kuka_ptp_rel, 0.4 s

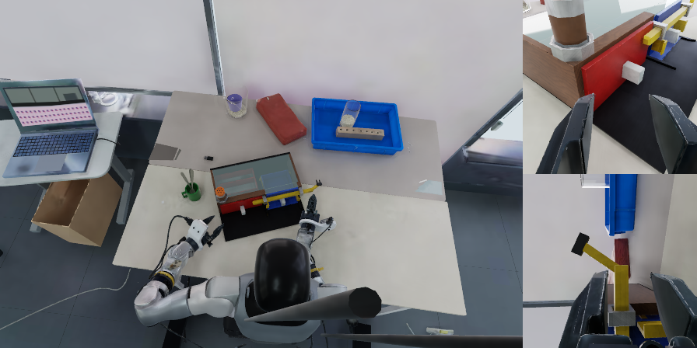R joints -11 0 22 4 89 -36 -7, 365 -123 62, 98 -18 -9, -9 -1 -100, 29. L joints 26 75 -11 -12 -59 -25 -21, 248 203 90, 80 -55 -26, -57 -82 0, 39. Camera -101 41 1093, 48 2 -88, 7 -100 1

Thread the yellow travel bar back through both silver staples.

R: PTP_REL {A1 1.01, A2 -3.95, A3 -2.39, A4 -3.94, A5 2.32, A6 2.70, A7 -1.89}
R: GRIP(29.6)
L: PTP_REL {A1 0.00, A2 0.00, A3 0.00, A4 0.08, A5 0.00, A6 0.00, A7 0.00}
L: GRIP(40.0)
